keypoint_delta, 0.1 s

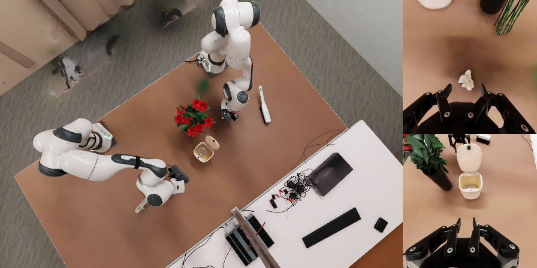R -131 1247 -69, 25 92 31, 72 4 -70, 37. L 191 1416 344, -12 99 -5, -62 -3 78, 81. Camera 1472, 0 99 14, 100 0 0

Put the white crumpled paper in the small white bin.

R500500500503500497497500503 L500523492495498506497501497
